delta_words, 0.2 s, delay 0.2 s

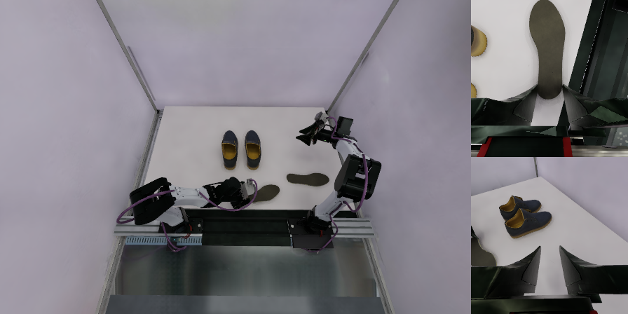R 331 763 575, -85 20 49, 51 2 86, 40. L 42 914 284, 73 65 20, 26 0 -97, 54. Camera 946, 0 87 50, 100 0 0

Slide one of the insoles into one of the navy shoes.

R right 0 L left 20 up 84 away 11 tipnear 2 ccw 10 tipleft 3 close 40
